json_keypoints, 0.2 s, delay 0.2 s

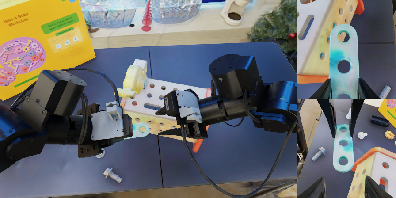R 224 8 209, 11 85 -51, 97 3 24, 46. L 225 115 184, 20 -64 -74, -97 -3 -24, 30. Camera 15 71 631, 55 -8 -83, -12 -99 1
{"right": {"points": [211.6, -94.9, 270.8, 192.2, 6.6, 201.5, 256.3, 8.4, 217.5]}, "left": {"points": [200.3, 192.2, 272.5, 200.6, 114.5, 177.7, 249.2, 116.1, 189.8]}}

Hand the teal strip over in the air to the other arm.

{"right": {"points": [211.8, -69.2, 255.1, 189.6, 33.0, 187.7, 253.1, 36.4, 203.9]}, "left": {"points": [200.3, 192.2, 272.5, 205.6, 114.7, 178.9, 244.2, 116.0, 188.5]}}
